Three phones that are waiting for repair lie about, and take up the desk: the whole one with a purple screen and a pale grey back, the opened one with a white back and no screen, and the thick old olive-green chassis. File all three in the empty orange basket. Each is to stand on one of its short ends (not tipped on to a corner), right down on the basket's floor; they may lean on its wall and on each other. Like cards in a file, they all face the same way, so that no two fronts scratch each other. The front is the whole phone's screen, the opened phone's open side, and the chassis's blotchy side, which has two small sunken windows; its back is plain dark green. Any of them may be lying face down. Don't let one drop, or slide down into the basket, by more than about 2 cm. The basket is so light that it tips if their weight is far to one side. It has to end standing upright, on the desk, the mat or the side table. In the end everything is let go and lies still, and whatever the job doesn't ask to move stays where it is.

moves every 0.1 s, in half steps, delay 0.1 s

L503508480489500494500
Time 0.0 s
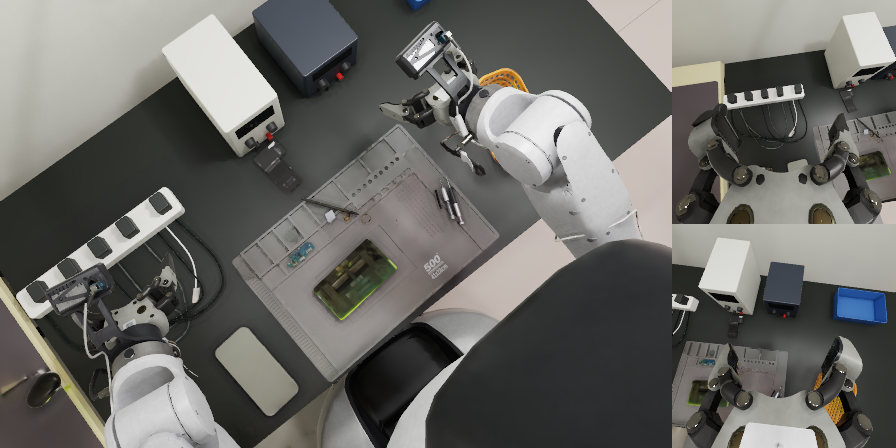C581 R522707341441559554566498575121e607705252 L422704267458559569586502551121e492700165

L507516459479500488500
L503522448476500488500
L504530444476500488500
L504526454482500491500
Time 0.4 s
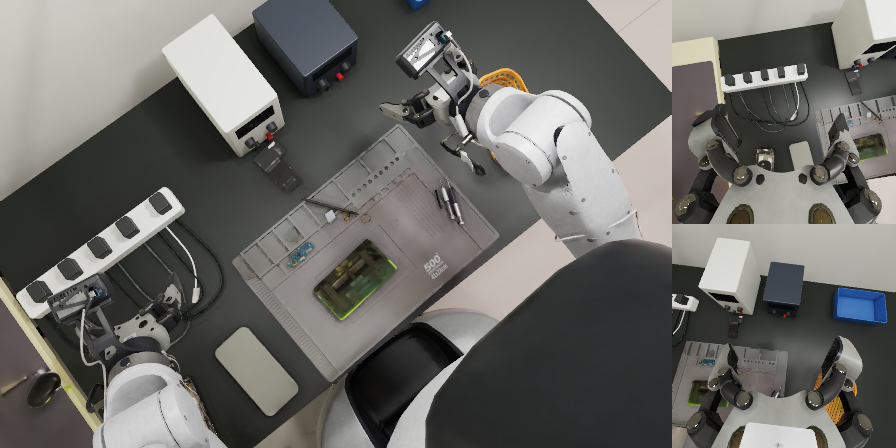C581 R522707341441559554566498575121e607705252 L424710257465574557586502550121e488700163

L505532455483502492492e476488463
L506542448482502491492e472484452
L506550441479500491494
L508554442480500489494
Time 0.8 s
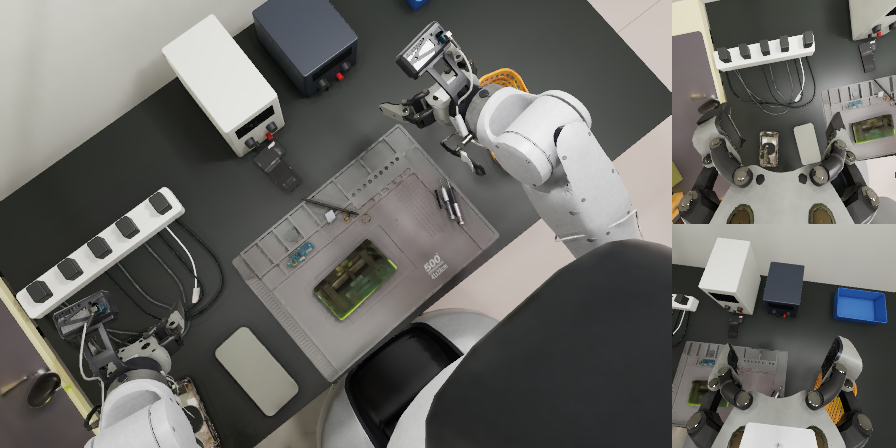C581 R522707341441559554566498575121e607705252 L426716248470581549587503549114e485698157

L507556444480500489494e481482454
L505556443480500489500e470476448
L503534464487502494500
L506534467487500494495
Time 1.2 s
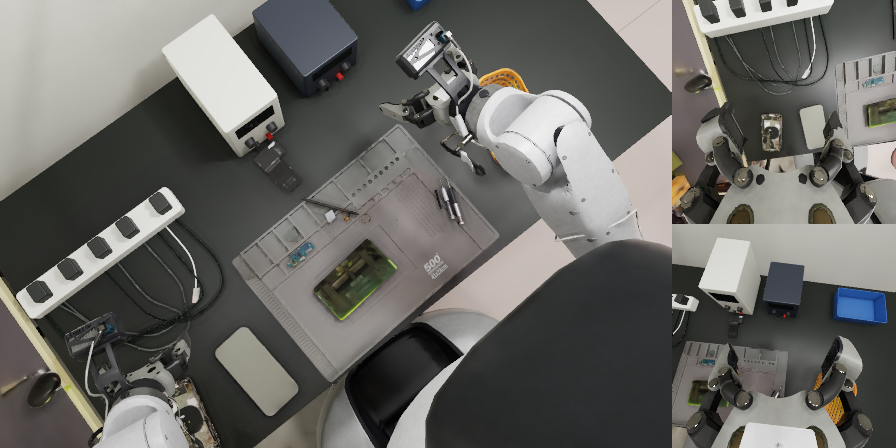C581 R522707341441559554566498575121e607705252 L427726238475589539587503549108e482695149

L509546456485500490495e479476462
L510558446483500489500e470468451
L504538463488502496500
L508538465487502494500
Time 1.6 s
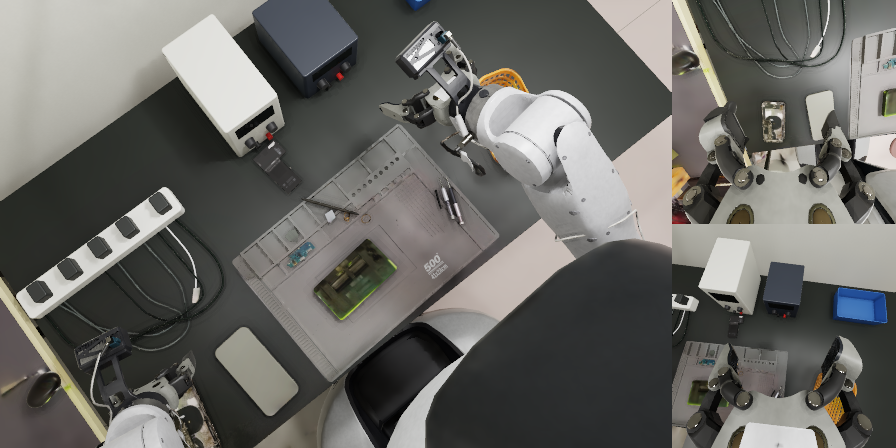C581 R522707341441559554566498575121e607705252 L428735229481594529588503548104e477690142

L508546458483500492500e473474473
L510556446480500489500e465468467
L506536464487502494500
L506536467488502493500
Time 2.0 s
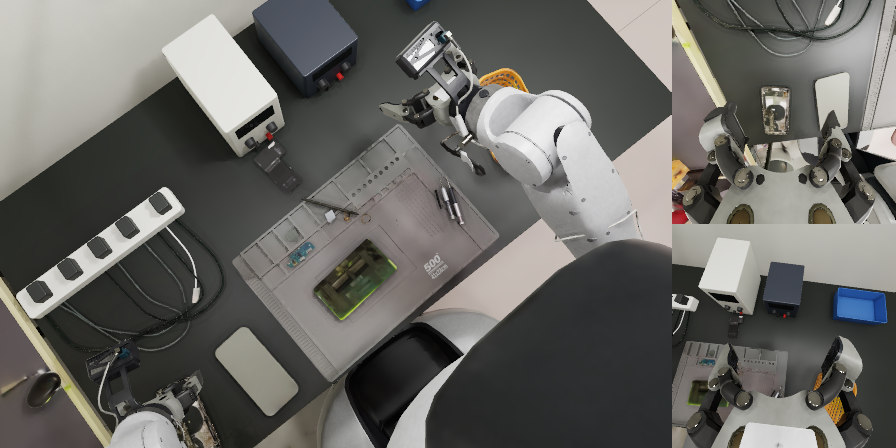C581 R522707341441559554566498575121e607705252 L429743222486597520588503548104e473686138

L508544458485502490500e468474485
L508548452480500489500e460468483
L503536464485500493500
L504526475489500494500
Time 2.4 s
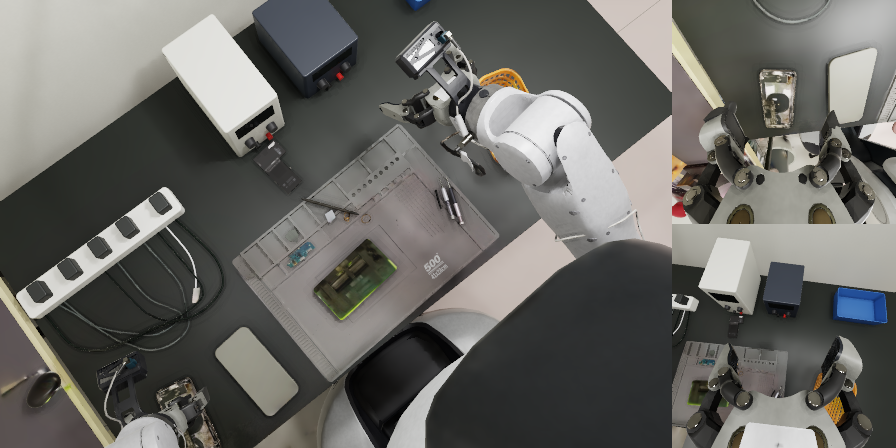C581 R522707341441559554566498575121e607705252 L431752214492599509588503547104e468682135

L505522478489502494500e467478496
L503520480489502494500e457470496
L498516480490502497500
L501514486493500497500
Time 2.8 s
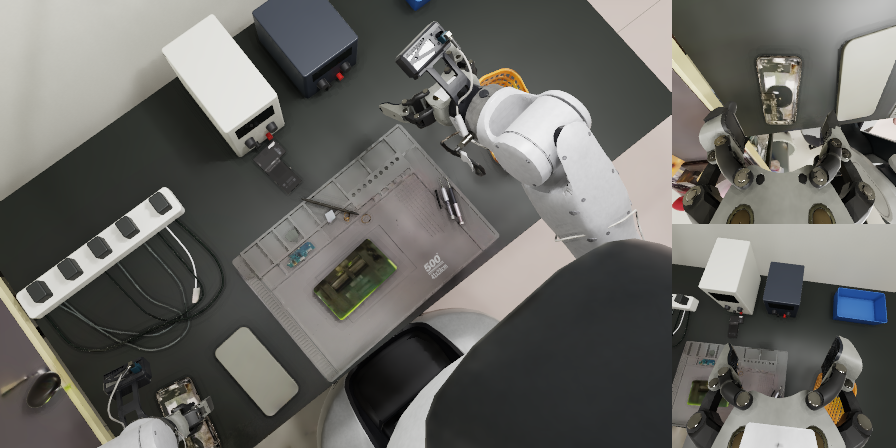C581 R522707341441559554566498575121e607705252 L431756210496600502589502546104e463678135

L502512488495500496500
L502512491495500496500e467474499
L503512490494500498500e462468500
L497510485493502499500
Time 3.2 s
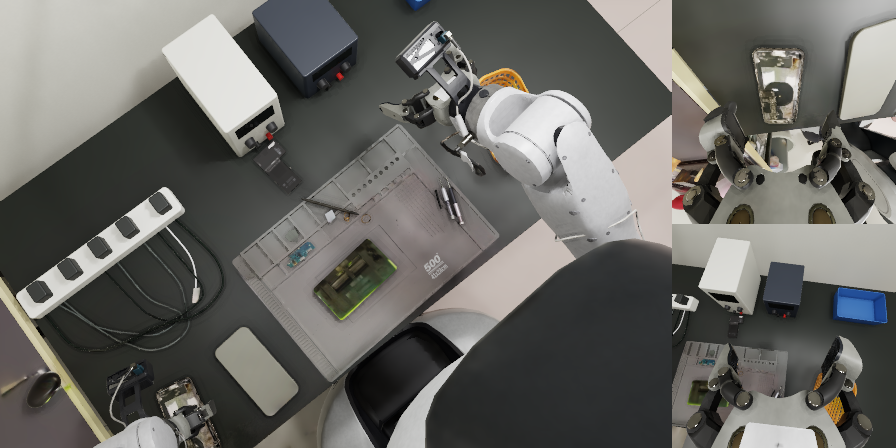C581 R522707341441559554566498575121e607705252 L432758208498600498589502546104e459676136

L501508493
hold
Le486488502
Le487488500
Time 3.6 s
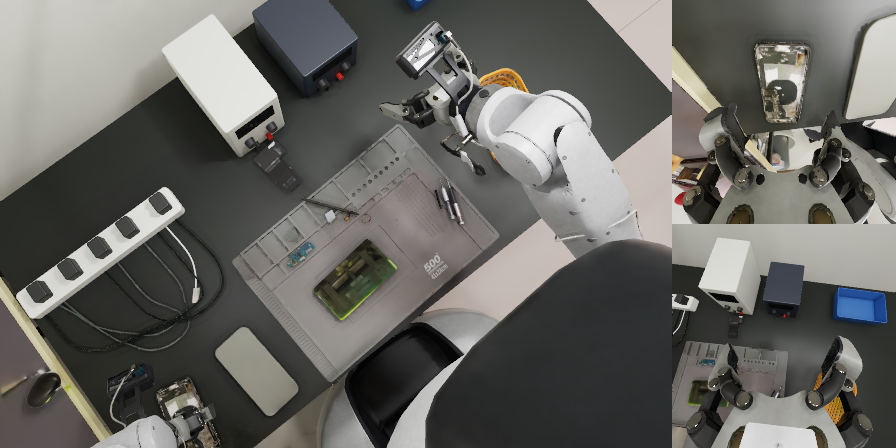C581 R522707341441559554566498575121e607705252 L432759207499600497589502546104e457674136

hold
hold
hold
hold
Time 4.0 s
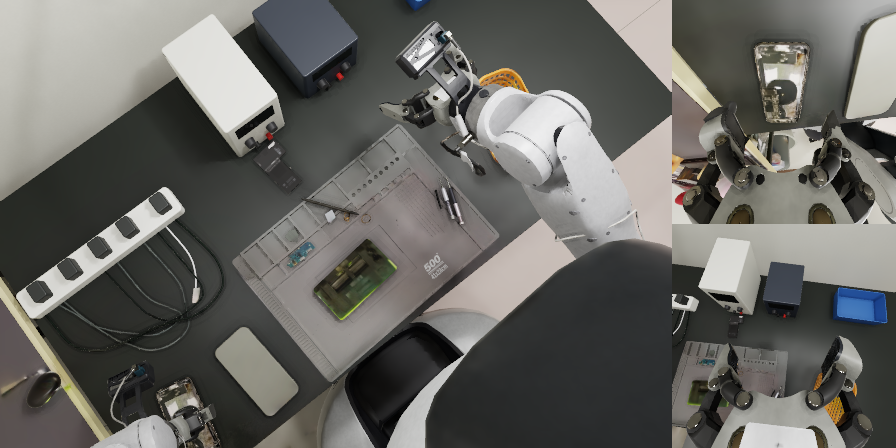C581 R522707341441559554566498575121e607705252 L432759207499600497589502546104e456674136

L500516500498500499489
L500534500498500499489
L503542500500500500488
L503540500501500498493e494502511
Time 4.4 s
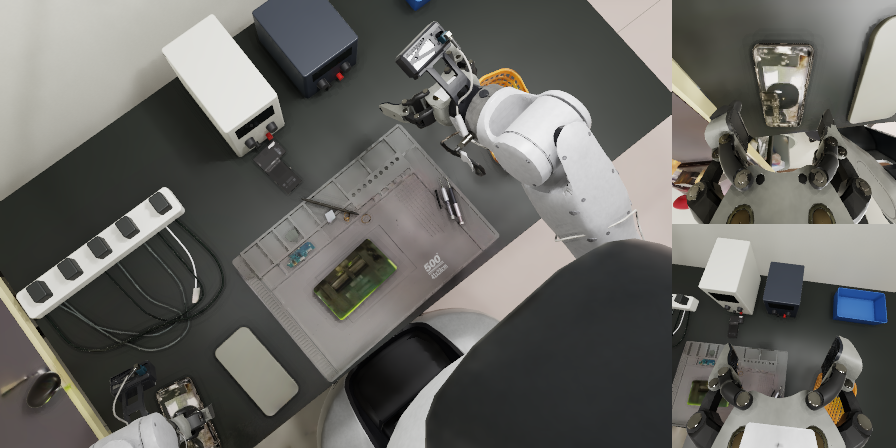C581 R522707341441559554566498575121e607705252 L432763207499600496589502546093e456675137

L503524500e487494507
L498514499
L499516502
L500512500500500500464
